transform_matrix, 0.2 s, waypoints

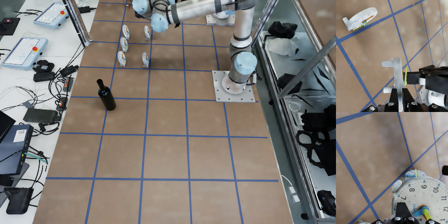R 453 -29 185, 30 64 -71, 30 64 70, 0. L 487 39 231, -30 -64 -71, -29 -65 70, 10. Camera 449 1126 1008, -3 -48 -88, -100 -2 4
right matrix: -0.906 0.301 0.299 0.453 0.424 0.642 0.638 -0.029 0.000 0.705 -0.709 0.185; gripper: 0.000
left matrix: 0.908 -0.293 -0.298 0.487 -0.418 -0.647 -0.638 0.039 -0.006 0.704 -0.710 0.231; gripper: 0.010

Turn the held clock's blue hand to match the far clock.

right matrix: -0.909 0.293 0.296 0.455 0.416 0.641 0.645 -0.030 -0.001 0.710 -0.705 0.184
left matrix: 0.908 -0.297 -0.296 0.487 -0.419 -0.644 -0.639 0.039 -0.001 0.705 -0.709 0.230; gripper: 0.000
